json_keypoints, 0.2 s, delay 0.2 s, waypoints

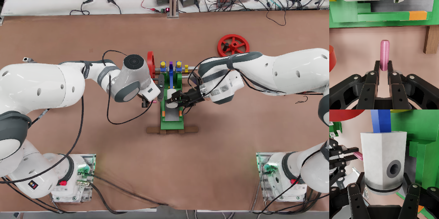R 306 12 109, -10 80 -59, -9 -59 -80, 60. L 324 139 109, -3 -2 -100, -100 2 3, 14. Camera -47 30 1042, 33 2 -94, -1 -100 -3
{"right": {"points": [317.5, -84.9, 179.4, 309.5, 35.3, 140.9, 302.6, -12.3, 76.8]}, "left": {"points": [327.7, 141.7, 229.3, 307.4, 139.6, 109.9, 340.9, 138.7, 108.9]}}

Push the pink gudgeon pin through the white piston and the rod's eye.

{"right": {"points": [319.5, -84.5, 179.3, 307.9, 23.4, 124.5, 304.4, -0.1, 93.1]}, "left": {"points": [335.1, 134.3, 232.2, 324.0, 135.8, 112.3, 344.0, 135.6, 112.2]}}
